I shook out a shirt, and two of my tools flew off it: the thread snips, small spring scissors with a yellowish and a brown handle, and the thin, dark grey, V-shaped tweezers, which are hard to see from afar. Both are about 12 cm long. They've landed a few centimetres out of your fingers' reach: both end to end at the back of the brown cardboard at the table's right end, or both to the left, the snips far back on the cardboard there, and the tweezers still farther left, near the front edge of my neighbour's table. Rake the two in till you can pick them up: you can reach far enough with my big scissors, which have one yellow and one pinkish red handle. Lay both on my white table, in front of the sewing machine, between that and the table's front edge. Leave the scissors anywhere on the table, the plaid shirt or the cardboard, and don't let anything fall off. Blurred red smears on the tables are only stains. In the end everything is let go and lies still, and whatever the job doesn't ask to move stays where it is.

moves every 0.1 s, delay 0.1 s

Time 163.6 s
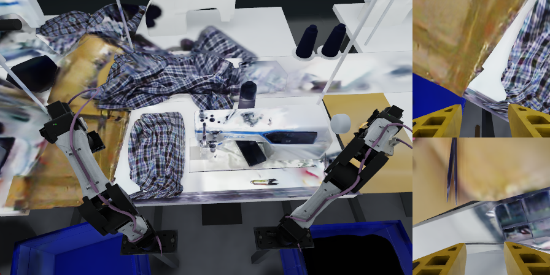C558 R656720375517596521468526409031 L401683356482595527584500554040

R524516511497507504500
R528516515498506503500
R520516509498505503500
R515516504497504503500
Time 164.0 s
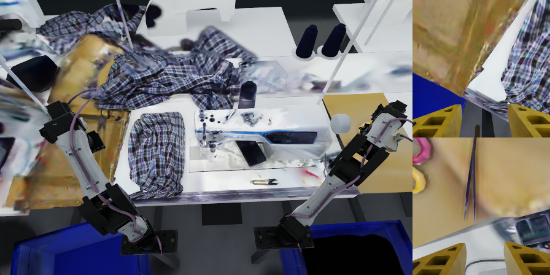C558 R663723381518597519463525411031 L401683356482595527584500554040

R513514502498503503500
R515513505499502502500
R514515504499501503500
R511515502498501503500
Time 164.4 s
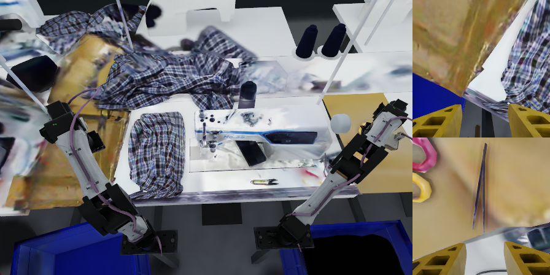C558 R667725384518597518461524411031 L401683356482595527584500554040

R510514500498501503500
R509513499498502503500
R509512499499502503500
R509512499499501503500
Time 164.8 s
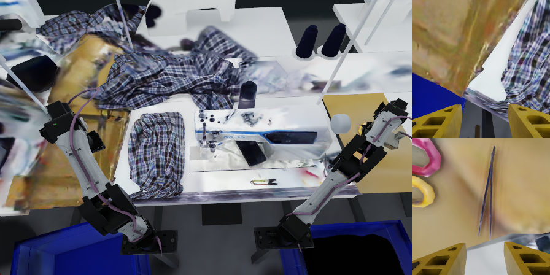C558 R670727387518597518461524411031 L401683356482595527584500554040

R507512498498501503500
R506511497499501503500
R504511495499501503500
R503510494499501503500
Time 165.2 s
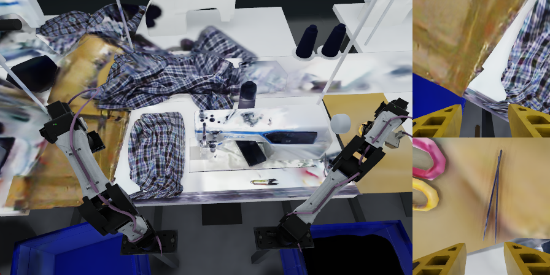C558 R671728388518597518461523411031 L401683356482595527584500554040

R503509494499501503500
R503509495499501503500
R503510495499501503500
R502509496
R501506498
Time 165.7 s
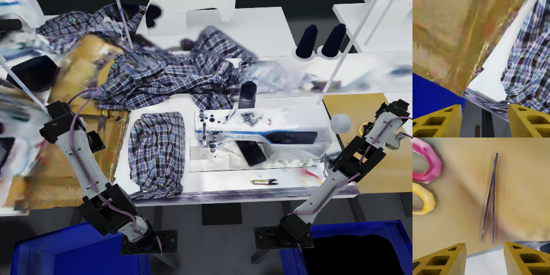C558 R672730386516597516460522411031 L401683356482595527584500554040

R499502501
R498500502
R499500502
R499499502
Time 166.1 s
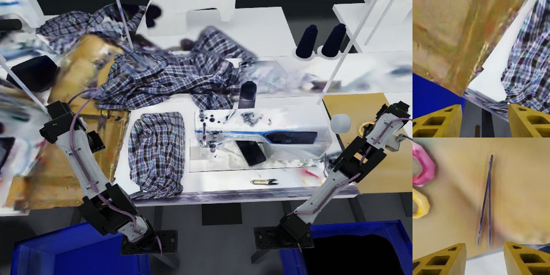C558 R672730386515597516459521411031 L401683356482595527584500554040

hold
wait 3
R503508500500501500500
R507515500500503501500
R510522500500504501500
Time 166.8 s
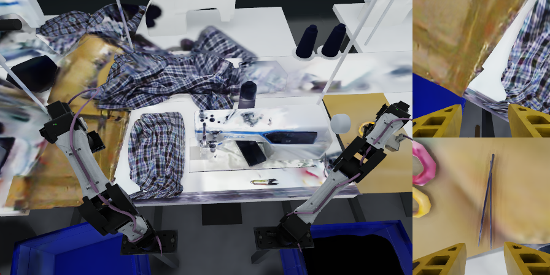C558 R672731386515597517459521411031 L401683356482595527584500554040

R513525499500506501500
R514522498501506501500
R515517499502506500500
R512508500502505499500
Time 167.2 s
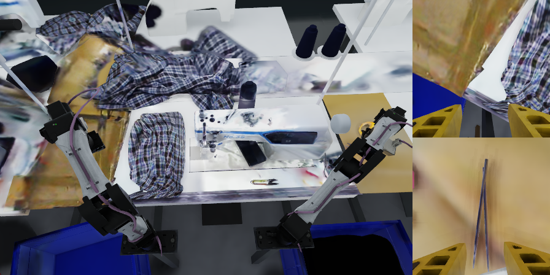C558 R674740385512598514456518412031 L401683356482595527584500554040

R509505501502504498500
R507505502502503498500
R507507502502503498500
R505510501
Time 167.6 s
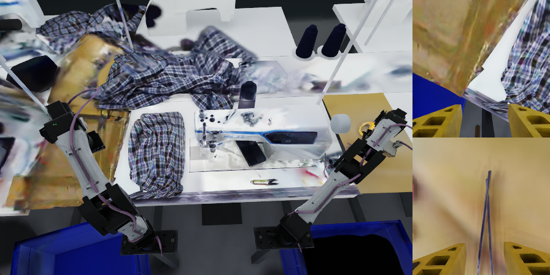C558 R676741386514598516455520413031 L401683356482595527584500554040

R504513499
R503515499
R503513498
R502514498
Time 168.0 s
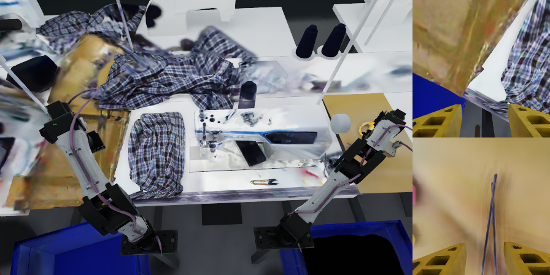C558 R676743387515598516455521413031 L401683356482595527584500554040

R502514498
R502513498
R502510498
R502508498
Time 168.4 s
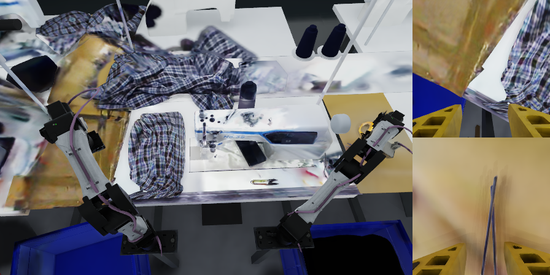C558 R677745387515598516455521414031 L401683356482595527584500554040

R501507497
R501507497
R501507497
R501507497
R501507497
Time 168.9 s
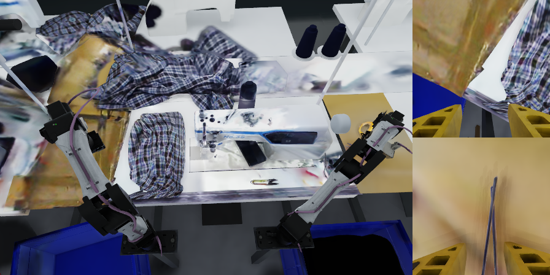C558 R677745387515598516454521414031 L401683356482595527584500554040

R501507497
R501507497
R501507498
R501507498
R501507497
R501507497
R501507498499501501469
R501507498499501501469
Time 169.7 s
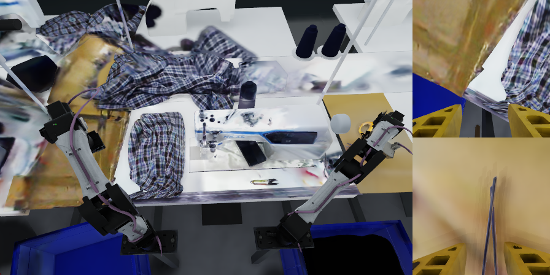C558 R677745387515598516453522414021 L401683356482595527584500554040

R501505498499501501489
R500504498499500501491
R500504498499500501491
R500504497499500501491
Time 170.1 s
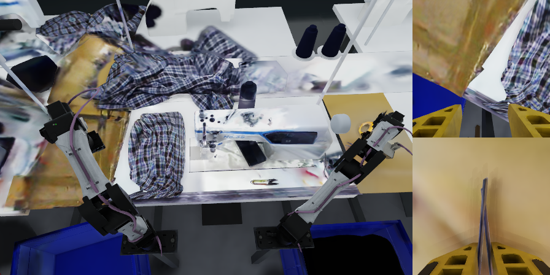C558 R677746387515597517453522414010 L401683356482595527584500554040

R499504497
R499504497
R499504497
R499504497
R498504497
R498504497
R498504498
R498504498
R498504498
R499504498
R499503498
R499503498
R499503499
R499503499
R499503499
R499503499
R499503499
R499503499
R499503499
R498490498500500499491
R498476497
R497463496501500497491
R496450496502500496491
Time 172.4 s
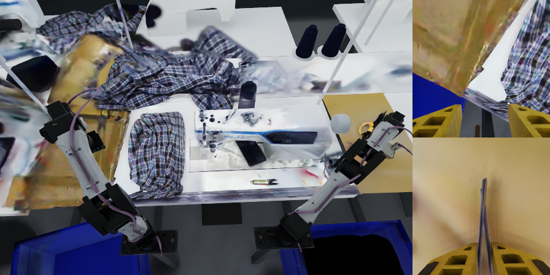C558 R677746387515597517453522415010 L401683356482595527584500554040

R495438495504499495491
R494426494505497494491
R497426499507497492491
R495426494509492490491
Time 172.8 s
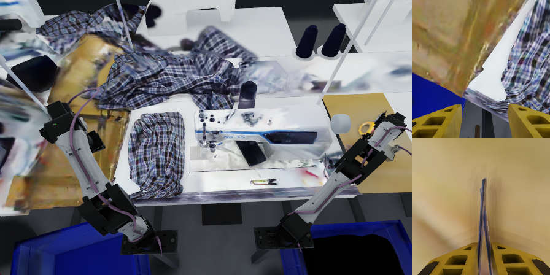C558 R674742382510599512452515414010 L401683356482595527584500554040

R488431485510487491491
R485434478510484491491
R490433480513481489491
R492435483515479488491
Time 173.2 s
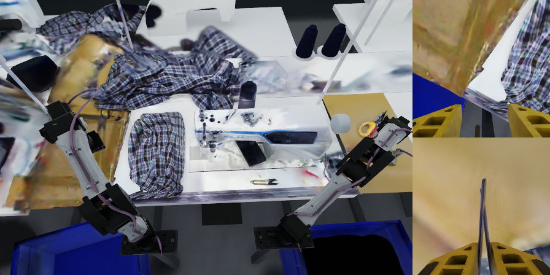C558 R667736370505599511460512409010 L401683356482595527584500554040

R490440485514478489491
R486445485514478489491
R483448485513477489491
R480450483512477489491
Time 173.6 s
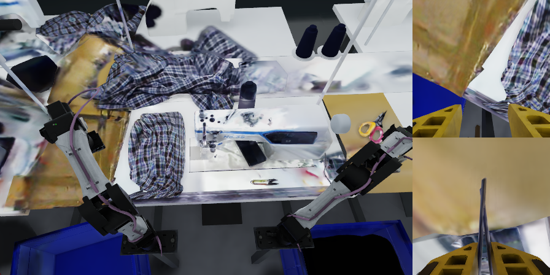C558 R661732360502599515474515405010 L401683356482595527584500554040

R490451495512482489491
R486455498512484489491
R479459499512485489491
R467463493511485491491
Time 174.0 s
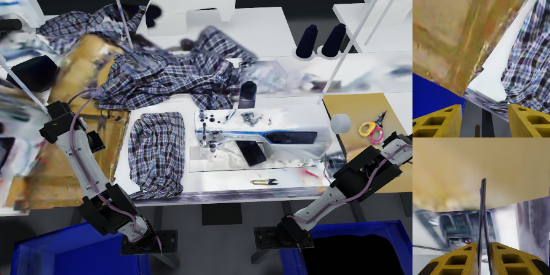C558 R653729352498598518490518402010 L401683356482595527584500554040

R478460498511488490491
R480462505511491488491
R476467509511493488491
R465472508510493490491
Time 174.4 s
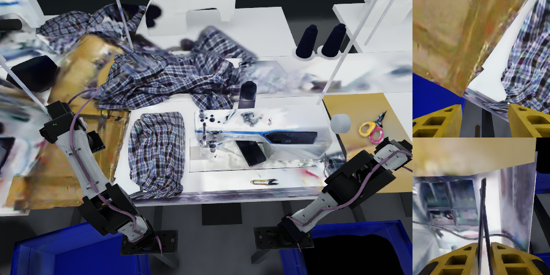C558 R643728346497598520497520402010 L401683356482595527584500554040

R474470512510494490491
R476471517511496489491
R474474519511498489491
R465478518510498490491
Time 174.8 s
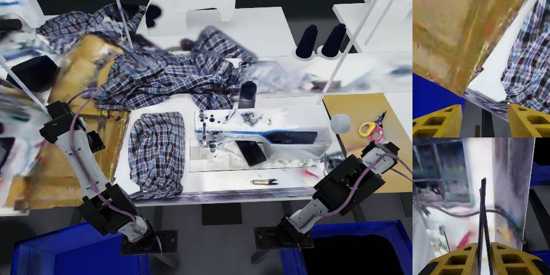C558 R632729345496598520501520402010 L401683356482595527584500554040

R475475517510499490491
R477476517511500490491
R475478517510501490491
R466481516510501491491
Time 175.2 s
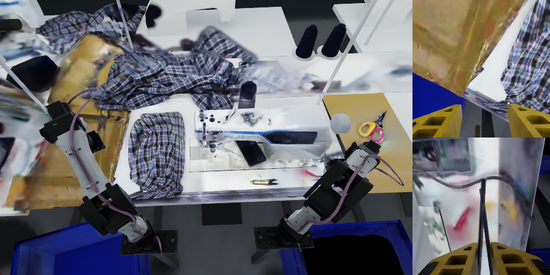C558 R620730346496598520503520402010 L401683356482595527584500554040

R475479517510501491491
R477481516511502491491
R476485517511502491491
R467488516511502492491
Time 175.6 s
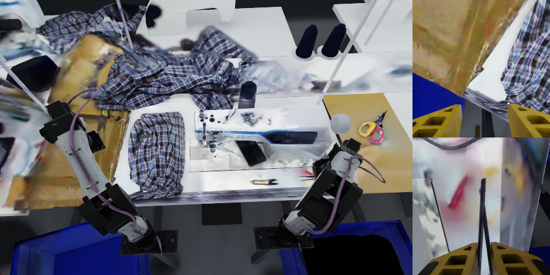C558 R609731347497598519504519402010 L401683356482595527584500554040

R478485516511502493491
R491489517512503493491
R499496518512503493491
R501504517512502493491
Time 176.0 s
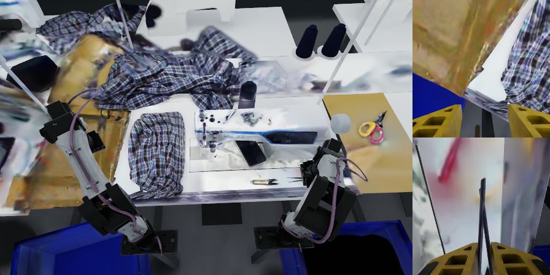C558 R600735347498598518504518402010 L401683356482595527584500554040

R503504518512500493491
R506498521512500493491
R508494523512499493491
R507492523512499493491
